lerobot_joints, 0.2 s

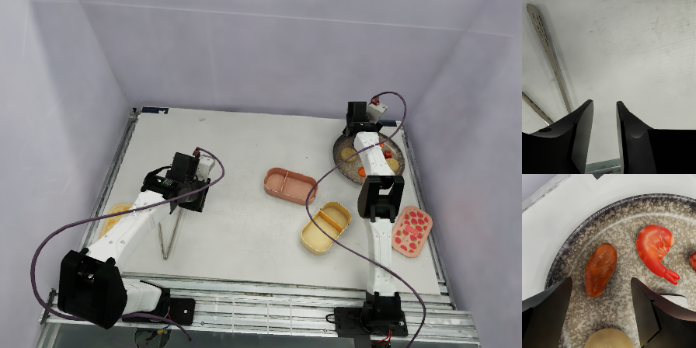R joints 2 156 146 -36 32 29, 652 -349 57, 62 -51 -60, -63 -77 1, 61. L joints -16 76 59 -42 0 0, 292 223 123, 49 -13 -86, -26 -96 0, 25. Camera -123 32 950, 54 0 -84, 5 -100 3
{"right_j1.pos": 2.4, "right_j2.pos": 156.3, "right_j3.pos": 146.4, "right_j4.pos": -35.8, "right_j5.pos": 32.3, "right_j6.pos": 28.6, "right_grip.pos": 74, "left_j1.pos": -16.0, "left_j2.pos": 76.3, "left_j3.pos": 58.5, "left_j4.pos": -41.7, "left_j5.pos": -0.5, "left_j6.pos": -0.2, "left_grip.pos": 30}

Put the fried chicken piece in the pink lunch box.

{"right_j1.pos": 2.1, "right_j2.pos": 157.5, "right_j3.pos": 145.4, "right_j4.pos": -32.6, "right_j5.pos": 31.6, "right_j6.pos": 28.6, "right_grip.pos": 74, "left_j1.pos": -15.9, "left_j2.pos": 76.5, "left_j3.pos": 58.3, "left_j4.pos": -41.8, "left_j5.pos": -0.6, "left_j6.pos": -0.1, "left_grip.pos": 31}
